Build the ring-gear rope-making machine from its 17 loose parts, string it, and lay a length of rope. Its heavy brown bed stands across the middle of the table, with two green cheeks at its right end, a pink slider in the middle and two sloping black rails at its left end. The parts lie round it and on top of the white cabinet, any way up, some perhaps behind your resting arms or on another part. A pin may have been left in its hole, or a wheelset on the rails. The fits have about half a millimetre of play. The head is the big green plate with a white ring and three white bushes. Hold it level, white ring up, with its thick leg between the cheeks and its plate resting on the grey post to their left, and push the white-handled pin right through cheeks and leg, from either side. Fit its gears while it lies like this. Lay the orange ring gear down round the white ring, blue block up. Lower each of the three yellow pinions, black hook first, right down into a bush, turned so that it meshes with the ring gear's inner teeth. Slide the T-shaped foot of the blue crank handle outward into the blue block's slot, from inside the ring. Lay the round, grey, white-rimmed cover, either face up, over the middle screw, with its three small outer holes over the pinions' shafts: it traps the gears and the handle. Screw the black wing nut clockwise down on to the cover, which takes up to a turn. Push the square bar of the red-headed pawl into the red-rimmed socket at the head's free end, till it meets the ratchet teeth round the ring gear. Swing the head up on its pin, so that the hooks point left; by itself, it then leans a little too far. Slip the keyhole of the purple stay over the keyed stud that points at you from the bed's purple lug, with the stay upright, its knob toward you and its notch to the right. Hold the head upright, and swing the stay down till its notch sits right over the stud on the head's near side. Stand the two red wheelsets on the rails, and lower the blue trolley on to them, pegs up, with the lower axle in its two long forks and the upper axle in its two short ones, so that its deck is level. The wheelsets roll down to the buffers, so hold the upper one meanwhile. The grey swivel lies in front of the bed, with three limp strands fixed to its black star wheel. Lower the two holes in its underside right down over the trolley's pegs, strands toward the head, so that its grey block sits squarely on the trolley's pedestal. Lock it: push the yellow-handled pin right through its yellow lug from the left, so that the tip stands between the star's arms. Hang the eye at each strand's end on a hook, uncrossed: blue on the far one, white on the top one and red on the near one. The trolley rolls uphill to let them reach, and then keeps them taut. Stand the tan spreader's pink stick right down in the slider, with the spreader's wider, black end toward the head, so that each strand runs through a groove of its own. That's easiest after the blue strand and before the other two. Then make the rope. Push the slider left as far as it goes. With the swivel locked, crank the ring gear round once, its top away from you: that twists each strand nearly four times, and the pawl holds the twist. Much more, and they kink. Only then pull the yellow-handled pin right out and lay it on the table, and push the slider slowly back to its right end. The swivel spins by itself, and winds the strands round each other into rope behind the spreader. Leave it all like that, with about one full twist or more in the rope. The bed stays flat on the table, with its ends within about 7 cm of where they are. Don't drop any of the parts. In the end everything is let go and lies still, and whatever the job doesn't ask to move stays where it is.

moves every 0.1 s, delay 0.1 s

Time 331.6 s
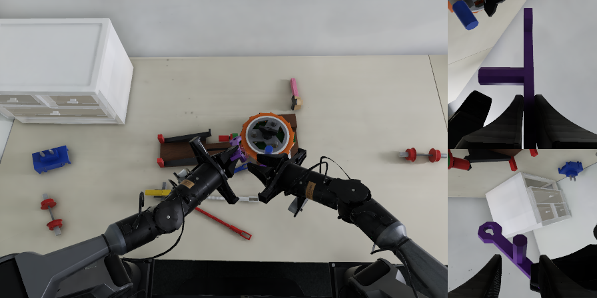C569 R508686314421539547440468426028 L500680319560531574449444565008

R486502510
R487501509
R489501508
R491500507
R491500506
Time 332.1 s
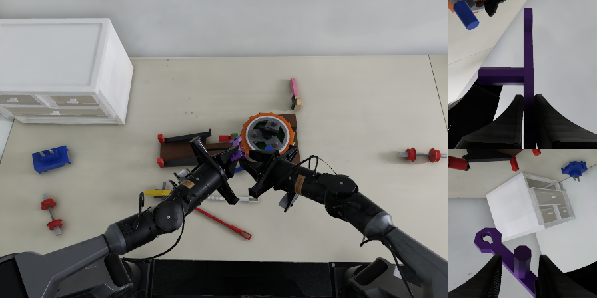C569 R504688317421539548440468427028 L500680319560531573449444566008

R491500506
R491500506
R493500505
R495499503
R496498502
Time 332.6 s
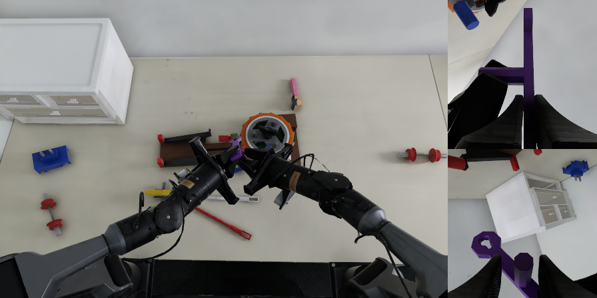C569 R502689319422539548439468427028 L500680319560531573449444566008

R497498502
R497498502
R497498502
R498498502
hold
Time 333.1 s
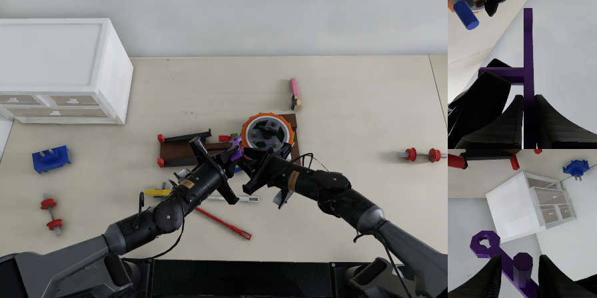C569 R501689319422539548439469427028 L500680319560531573449444566008

hold
hold
R500501499500500500471
R500500500500500500471
R500500500500500500486
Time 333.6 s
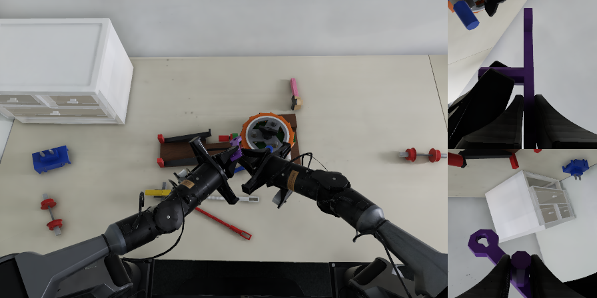C569 R501689319421539548440469427014 L500680319560531573449444566008

R501501500500500500487
R501501500500500500487
R500501500500500500487
hold
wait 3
L500500500500500500514
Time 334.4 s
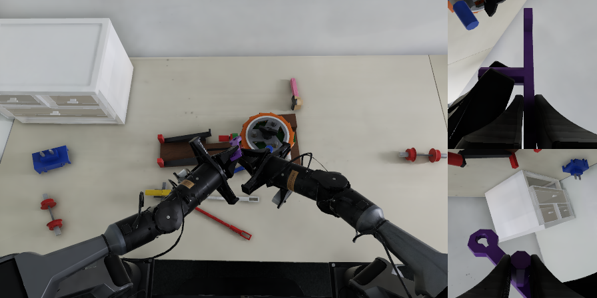C569 R501689319421539548440469427013 L500680319560531574449444565008

L500500500500500500514
L500500500500500500511
hold
hold
hold
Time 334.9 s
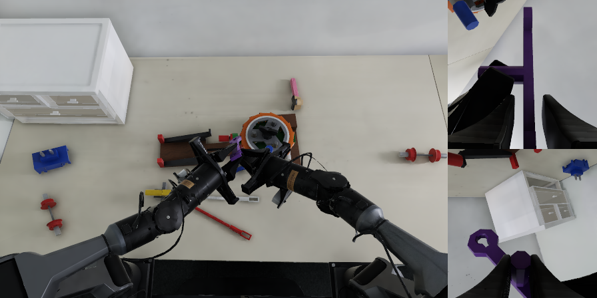C569 R501689319421539548440469427013 L500680319560531574449444565021

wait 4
L497499496
L495497494
L493497493
L492498493
L492500493
L492500494
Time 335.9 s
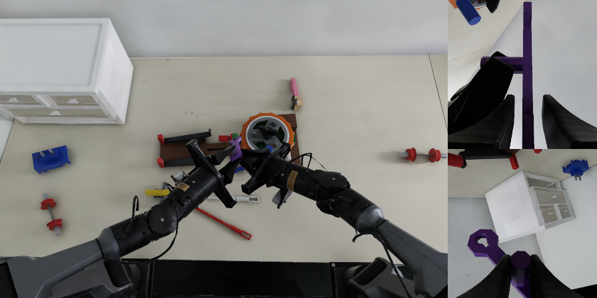C569 R501689319421539548440469427013 L498678316561531573449445566021

L492499495
L493500498
L495501500
L496502501
L496502501
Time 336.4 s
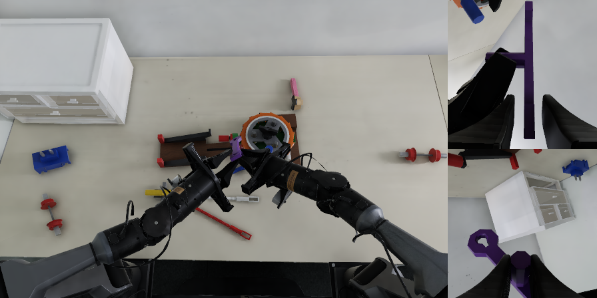C569 R501689319421539548440469427013 L497677314561531573449445566021

L496502501
L496502502
L497501502
hold
L485501501504500505523
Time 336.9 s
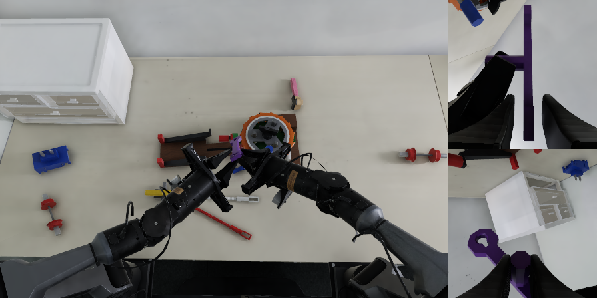C569 R501689319421539548440469427013 L497677314561531573449444566021

L472502500508501510523
R500511497493501502490 L465505503512502515511
R501522493487503503490 L465508505513503518500
R501531491481504505490 L468504508514504519500
R502534490479506505490 L469497511515504518500
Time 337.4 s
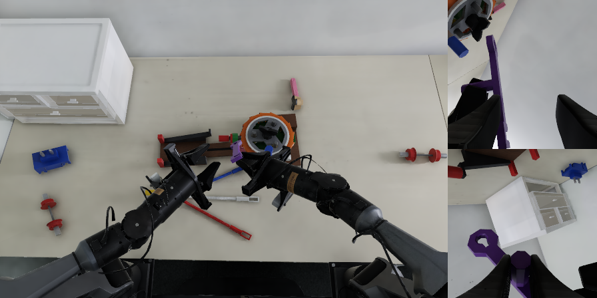C569 R501693318422541547439463430013 L484679316555531578459429557044

R503530492481506505490 L481482514512502510500
R505526494483506504490 L492471516508501501500
R505523495485506504490 L500462518505500495500
R508523497486507504490 L505457519504500491500
R510524499486508503490 L508458519502500489500
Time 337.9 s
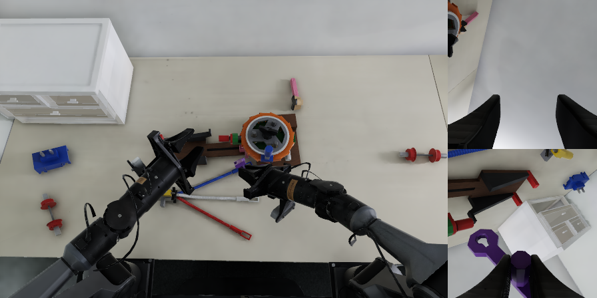C569 R503705314423548542436446445013 L477669323553523581464419547044

R511523499487509503490 L509460518500500488500
R508515500491507502490 L507474512500500492500
R509515500491507502490 L508474512499500491500
R512518501490508502490 L509469513498500488500
R515523500488509502490 L510461516498500485500
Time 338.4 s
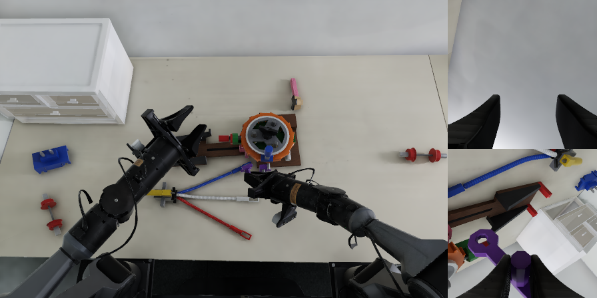C569 R507712313426553542433438460013 L479655329554514583452424544044

R511516500491507502490 L508472511498501489500
R511515500492508502490 L509473512498502489500
R513517500491509502490 L511470514497502487500
R516521500490510502490 L512464517497502485500
R518523499489511502490 L516468523495503485500
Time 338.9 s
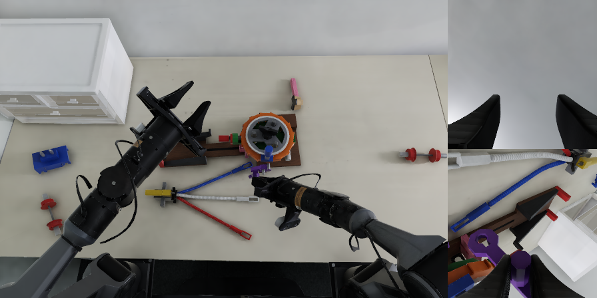C569 R512720312430557543430433476014 L482641335555505583439434544044

R519522498489511502490 L520475529492505487500
R518521497490511501490 L521482531492506489500
R512513499493508501490 L521501530490507495500
R506506500497505501490 L520517530489507500500
R502502502 L520526530489507502500
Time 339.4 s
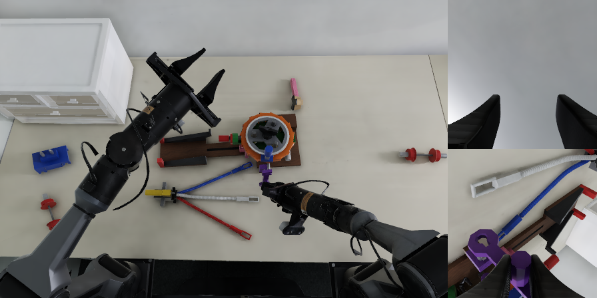C569 R519727311436562545428431493014 L489634346560504580433449553044

R501502501 L517534526489508504500
L514537522489508505500
L513539520490507506500
L511540517490507506500
L509543514490507507500
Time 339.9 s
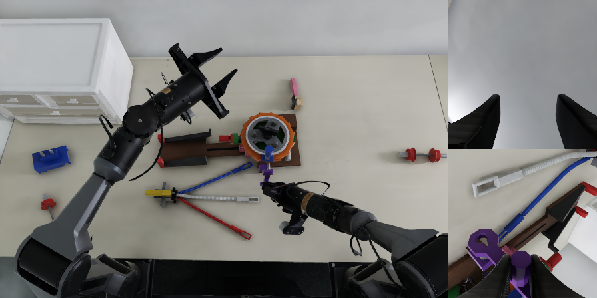C569 R519728311436562545428430494014 L495648356566519573441454566044

L507544513491508507500
L506544510491508508500
L504545508491508508500
L504544506491508507500
L502530503494506505500
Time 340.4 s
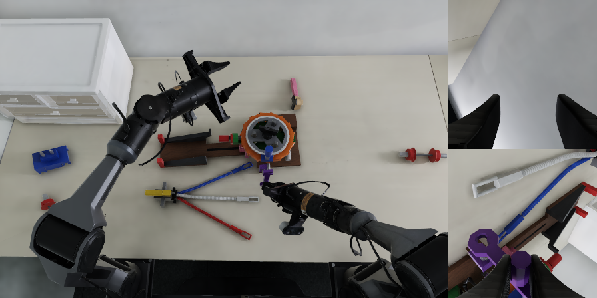C569 R519728311436562545429430494014 L497667360569535563452458577044

L501531501494506505500
L501536500492507505500
L500545500490508506500
L500536499492506505500
L499536497492507504500
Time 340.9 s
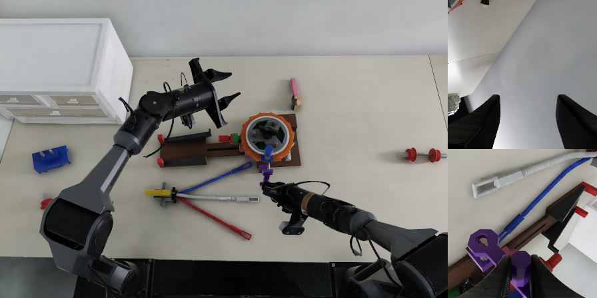C569 R519728311436562545429430494014 L497680361571545554460462584044

L498539495491508504500
L498547494489509505500
L499535494491507503500
L498535492491507503500
L496538490490508503500
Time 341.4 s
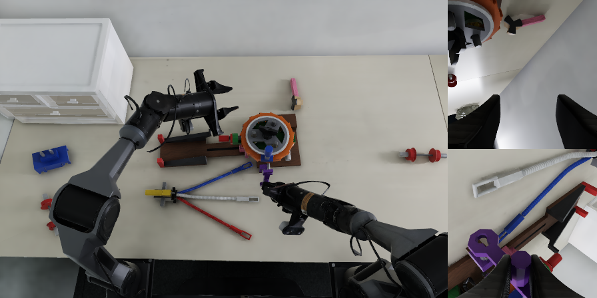C569 R519728311436562545429430494014 L496694360572554543469470590044

L495545489488509503500
L496535491491507502500
L496534488491508502500
L495536486490509501500
L494540484488509501500
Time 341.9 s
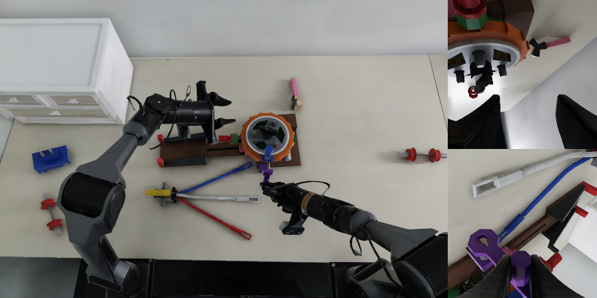C569 R519728311436562545429430494014 L495707356574560530479479595044

L495533486490507501500
L496527486491506500500
L496522487491506499500
L496521487492506499500
L496519488492505499500
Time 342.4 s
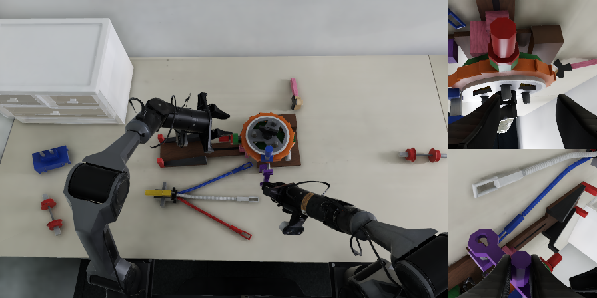C569 R519728311436562545429430494014 L493719352575564517486489598044

L497516489493505499500
L497513490494504499500
L497512491495504500500
L497511491495503500500
L497512491495503500500
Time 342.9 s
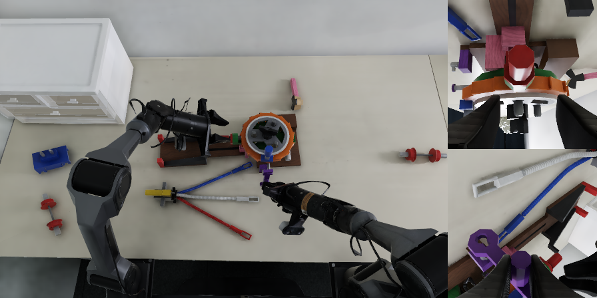C569 R519728311436562545429430494014 L492723350576564511490495599044

L497511491495503499500
L498509493495503499500
L498506494496502499500
L499504495497502499500
L499502496
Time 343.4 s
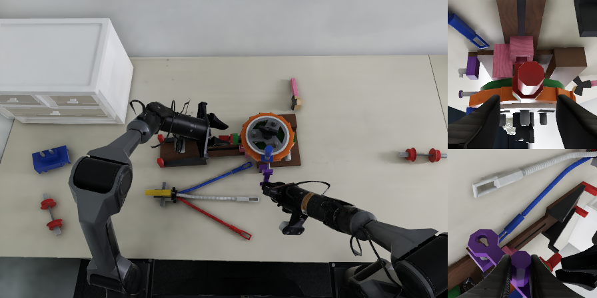C569 R519728311436562545429430494014 L492726348576564508492497600044

L499502496
L499502496497501499500
L499502497
L500501498
hold
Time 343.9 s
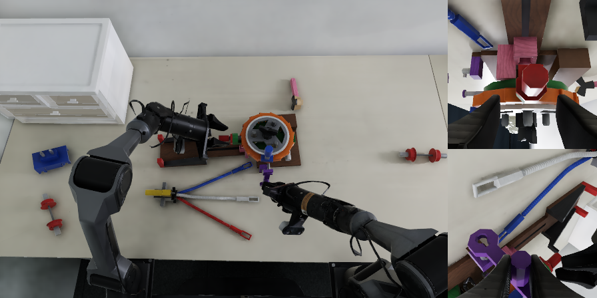C569 R519728311436562545429430494014 L491726347577564506493499600044

hold
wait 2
L506505501
L511509501
L514511502
L512507504
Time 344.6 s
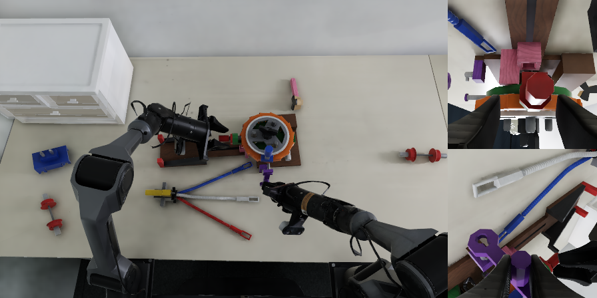C569 R519728311436562545429430494014 L492729347577564504494501600044

L511504506
L510503506
L512504505
L511504505
L509502505
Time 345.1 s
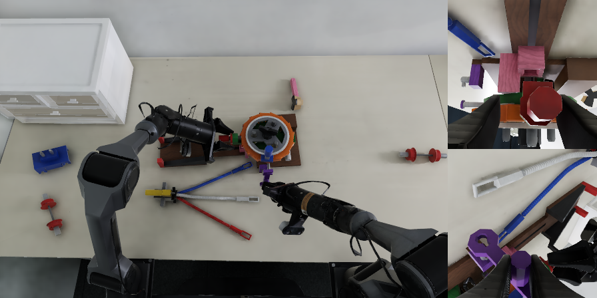C569 R519728311436562545429430494014 L496732347576564503494502600044

L508502505
L509502505
L508502505
L506500505
L505499505
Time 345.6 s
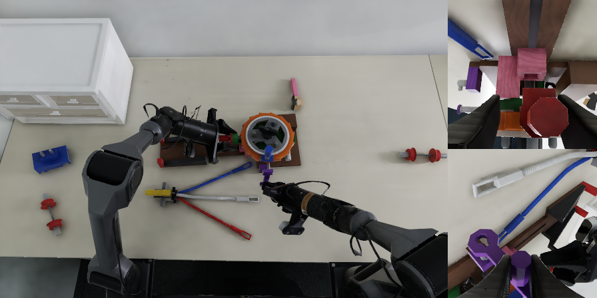C569 R519728311436562545429430494014 L498734347576564503494502600044

L504498505
L504498504
L503498504
L502498503
L501498502
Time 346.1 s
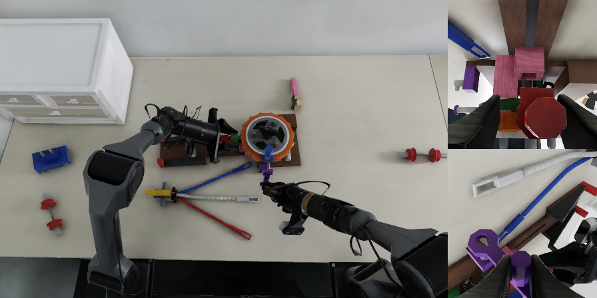C569 R519728311436562545429430494014 L499734348577564505493501600044

hold
hold
L500499501500500500492
L500499500500500500492
L500499500500500500485
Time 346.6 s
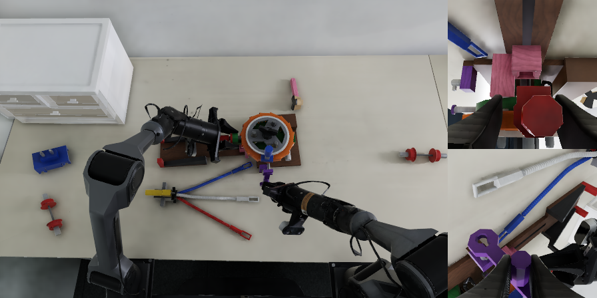C569 R519728311436562545429430494014 L499733348577564505493500600038

L500500499500500500485
L500500499500500500485
L500501498499500500485
L500500498499500500492
L500500498500500500492
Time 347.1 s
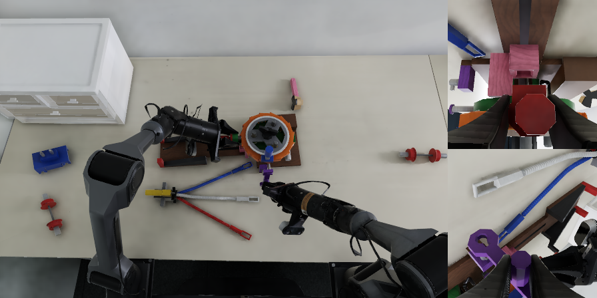C569 R519728311436562545429430494014 L499733349576564506493500600028

L500500498500500500492
hold
hold
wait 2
L504485499500501499490
L508470499500501498490
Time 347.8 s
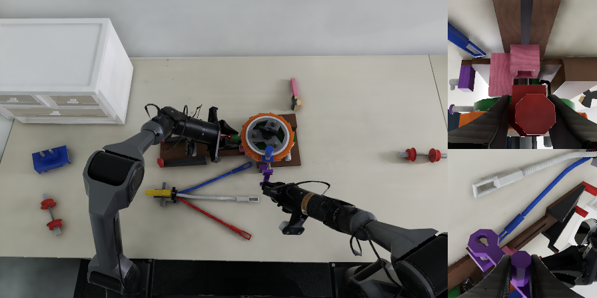C569 R519728311436562545429430494014 L499733348576564506492500600028

L514458500500501496490
L519447501502501495490
L527439503503502492490
L534431503503502490490
L543428503503502488490
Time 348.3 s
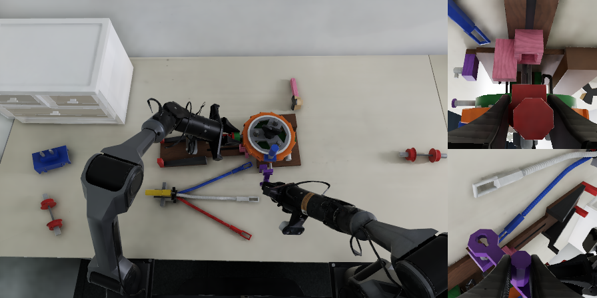C569 R519728311436562545429430494014 L500727348574567505492501600028

L539439502503501488490
L544441502503500488490
L552444502503500488490
L560443503503500487490
L566448502503500487490
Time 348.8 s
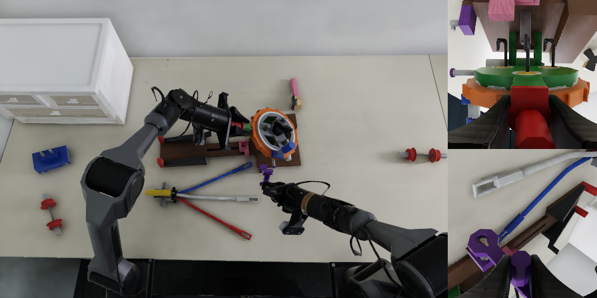C569 R519728311436562545429430494014 L508713349577563504494501600028

L566458502502499488490
L549473502501499491490
L544482503500499493490
L540487503500499494490
L540489503501499494490
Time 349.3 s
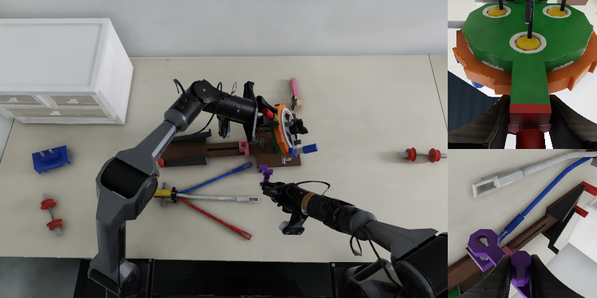C569 R519728311436562545429430494014 L526701350583556505494500600028

L530492502501499495490
L526495503500499496490
L524497503500499496490
L524497503500499496490
L522498502501499497490
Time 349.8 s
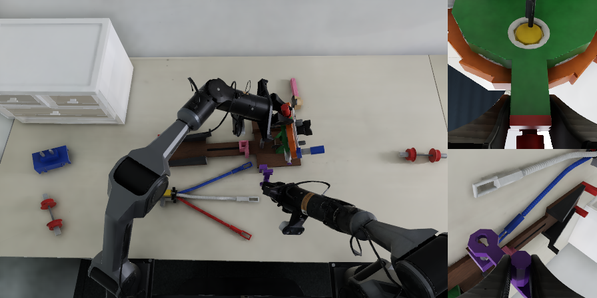C569 R519728311436562545429430494014 L534699350584554505494500600028

L521499503501499497490
L520499503501499497490
L519499503501499497490
L518500502501499497490
L515500502
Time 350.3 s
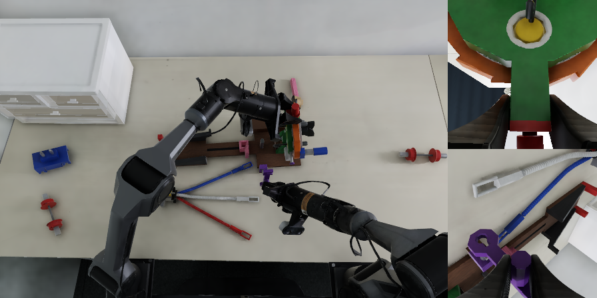C569 R519728311436562545429430494014 L539699351585552505494500600028

L512500502
L510500503
L509500503
L508500502
L506500502
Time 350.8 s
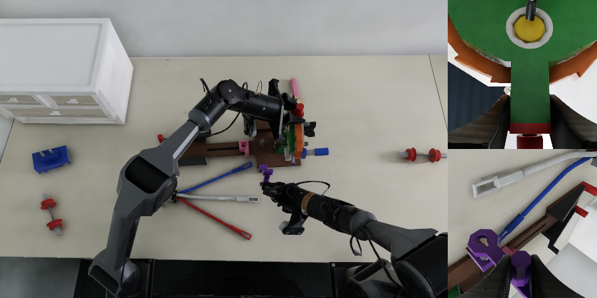C569 R519728311436562545429430494014 L541699351586551505494500600028

L504500502
L502500502
hold
hold
hold
